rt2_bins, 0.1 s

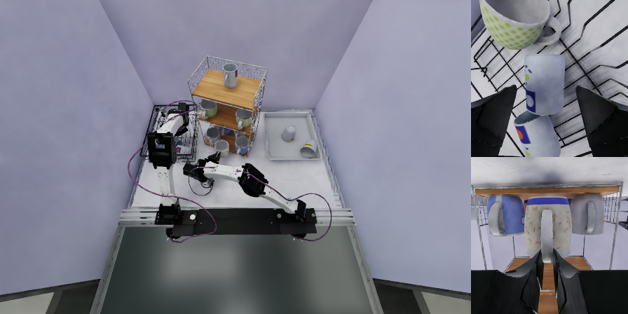R 319 99 105, 77 -29 -57, 35 94 0, 13. L 466 376 97, 23 65 -72, 76 -58 -29, 82. Camera -181 -1 956, 50 0 -87, -1 -100 -1

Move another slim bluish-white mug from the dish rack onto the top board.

0 137 124 126 127 129 128 255 129 130 124 129 128 127 29
